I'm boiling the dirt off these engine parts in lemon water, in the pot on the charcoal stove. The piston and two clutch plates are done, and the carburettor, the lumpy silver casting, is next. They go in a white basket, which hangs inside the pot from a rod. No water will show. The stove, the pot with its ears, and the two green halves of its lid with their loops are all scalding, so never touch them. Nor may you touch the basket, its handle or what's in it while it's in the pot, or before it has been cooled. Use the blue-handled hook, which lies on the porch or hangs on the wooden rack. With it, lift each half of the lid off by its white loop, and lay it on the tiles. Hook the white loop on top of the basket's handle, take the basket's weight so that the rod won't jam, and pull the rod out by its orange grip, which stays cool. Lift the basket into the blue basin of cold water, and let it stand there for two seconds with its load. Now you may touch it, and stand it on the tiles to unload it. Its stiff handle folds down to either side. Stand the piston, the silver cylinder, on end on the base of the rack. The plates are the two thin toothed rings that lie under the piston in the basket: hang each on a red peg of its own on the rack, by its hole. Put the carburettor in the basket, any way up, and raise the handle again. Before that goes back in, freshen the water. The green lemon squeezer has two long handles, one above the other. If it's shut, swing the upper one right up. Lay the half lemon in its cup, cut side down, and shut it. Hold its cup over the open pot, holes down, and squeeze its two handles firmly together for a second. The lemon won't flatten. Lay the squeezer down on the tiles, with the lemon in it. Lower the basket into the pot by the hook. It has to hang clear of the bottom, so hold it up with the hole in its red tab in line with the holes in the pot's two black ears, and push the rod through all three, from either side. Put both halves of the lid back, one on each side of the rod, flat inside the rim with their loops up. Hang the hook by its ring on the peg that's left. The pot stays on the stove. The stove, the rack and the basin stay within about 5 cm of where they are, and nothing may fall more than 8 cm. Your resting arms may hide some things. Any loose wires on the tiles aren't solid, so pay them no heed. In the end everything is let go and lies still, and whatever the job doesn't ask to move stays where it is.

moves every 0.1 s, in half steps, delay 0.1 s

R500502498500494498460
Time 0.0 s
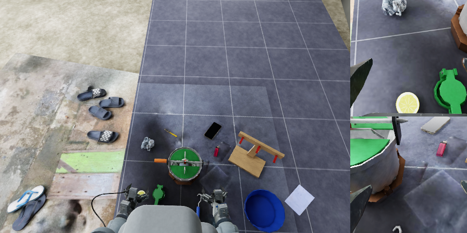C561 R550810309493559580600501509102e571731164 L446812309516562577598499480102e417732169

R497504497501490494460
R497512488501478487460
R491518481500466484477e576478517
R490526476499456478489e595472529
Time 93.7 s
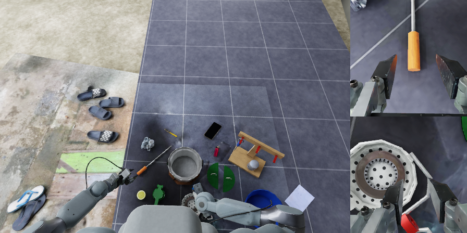C561 R535841290505599515592490537031e614733256 L432841334548573549568505427048e367726236

R407516454478474503500e443526571
R440512471484482502500e459506569
R464506488492486500500
R491504496496494499500
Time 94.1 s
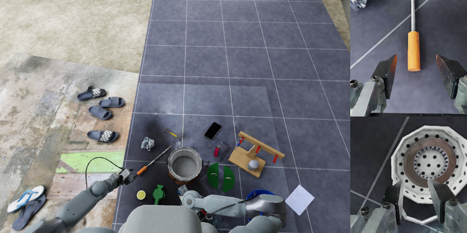C561 R518844281500600502585499552031e604739267 L432841334548573549568505427048e367726236

R495502497e495496515
Re501492512
hold
hold
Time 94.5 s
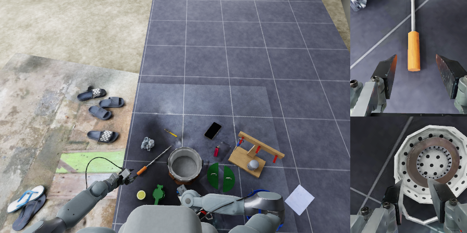C561 R518844281501600500585499553031e602739269 L432841334548573549568505427048e367726236

hold
R500508502
R500516500
R504536501e490492525
R506552499e485492532
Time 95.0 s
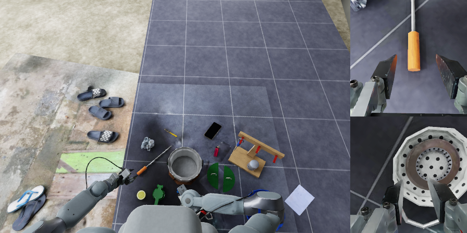C561 R517846281500600500585500553031e602739270 L432841334548573549568505427048e367726236

R511558504
R511558504
R506550501e481500523
R505544497e479494532
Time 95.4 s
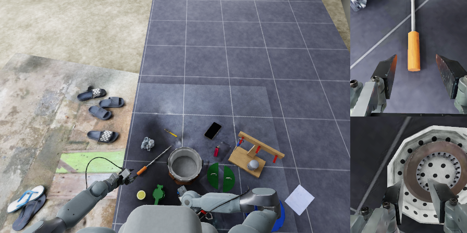C561 R518857281500600500585500553031e599739274 L432841334548573549568505427048e367726236

R505530503
R507524502
R502514501
R501508498e488486528
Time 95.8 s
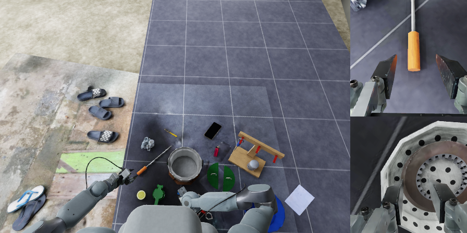C561 R519862281501600500585499553031e596738278 L432841334548573549568505427048e367726236

R499504496e490486527
hold
R502502500502500500469
R502502500502500500469
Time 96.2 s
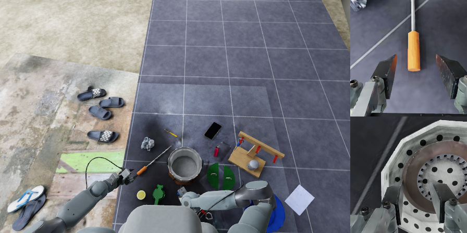C561 R518863281500600500585500553026e595737281 L432841334548573549568505427048e367726236

R504500499500500500480
R501500496500498500483
R503500497500500500483
R501502498500500500483
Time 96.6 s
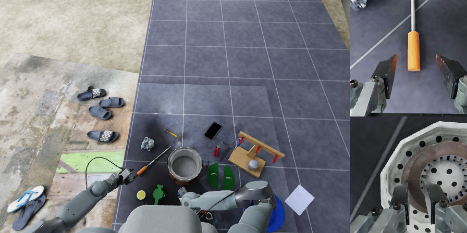C561 R518863281500600501585499553018e595737281 L432841334548573549568505427048e367726236

R501496498
R501492498
R501470498e505478519
R500450500e510468524
R497432505
